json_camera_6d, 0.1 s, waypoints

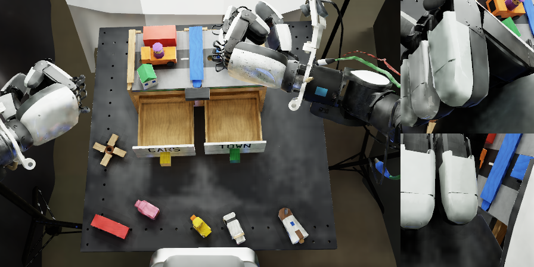R 77 -204 740, -15 -61 78, 99 -14 8, 28, tips 39 99 68, 41 45 73, 22 74 4, 36 74 -10, 49 73 -28. L -274 -97 750, -33 -50 80, 93 -32 18, 32, tips 25 -100 84, 23 -41 86, 23 -73 23, 39 -70 12, 57 -68 2. Camera 839, -5 -35 -94
{"right": {"position": [0.077, -0.204, 0.740], "rotation": [-0.060, -0.778, -0.626, 0.986, -0.143, 0.084], "gripper": 0.028, "thumb": [0.039, 0.099, 0.068], "index": [0.041, 0.045, 0.073], "middle": [0.022, 0.074, 0.004], "ring": [0.036, 0.074, -0.010], "little": [0.049, 0.073, -0.028]}, "left": {"position": [-0.274, -0.097, 0.750], "rotation": [-0.171, -0.802, -0.573, 0.929, -0.324, 0.177], "gripper": 0.032, "thumb": [0.025, -0.100, 0.084], "index": [0.023, -0.041, 0.086], "middle": [0.023, -0.073, 0.023], "ring": [0.039, -0.070, 0.012], "little": [0.057, -0.068, 0.002]}}

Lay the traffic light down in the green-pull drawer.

{"right": {"position": [0.076, -0.201, 0.744], "rotation": [-0.061, -0.776, -0.628, 0.984, -0.151, 0.091], "gripper": 0.035, "thumb": [0.039, 0.099, 0.068], "index": [0.041, 0.046, 0.073], "middle": [0.022, 0.074, 0.004], "ring": [0.036, 0.074, -0.011], "little": [0.049, 0.073, -0.028]}, "left": {"position": [-0.275, -0.097, 0.751], "rotation": [-0.168, -0.807, -0.566, 0.933, -0.316, 0.173], "gripper": 0.038, "thumb": [0.025, -0.099, 0.084], "index": [0.023, -0.041, 0.085], "middle": [0.023, -0.073, 0.023], "ring": [0.039, -0.070, 0.012], "little": [0.057, -0.068, 0.002]}}
